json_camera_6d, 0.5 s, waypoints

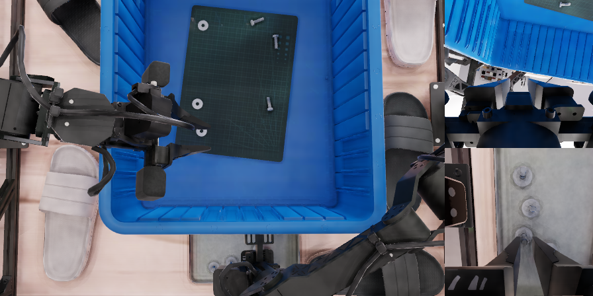R 55 230 814, -16 7 98, -2 -100 7, 12. L -29 -15 617, 91 11 41, 0 -97 24, 28. Camera 861, -2 -6 -100
{"right": {"position": [0.055, 0.230, 0.814], "rotation": [-0.987, 0.007, -0.161, -0.018, -0.997, 0.069], "gripper": 0.012}, "left": {"position": [-0.029, -0.015, 0.617], "rotation": [-0.422, 0.218, 0.880, 0.004, -0.970, 0.242], "gripper": 0.028}}

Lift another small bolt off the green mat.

{"right": {"position": [0.052, 0.252, 0.788], "rotation": [-0.984, 0.008, -0.175, -0.023, -0.996, 0.084], "gripper": 0.013}, "left": {"position": [-0.029, -0.015, 0.617], "rotation": [-0.422, 0.218, 0.880, 0.005, -0.970, 0.242], "gripper": 0.028}}
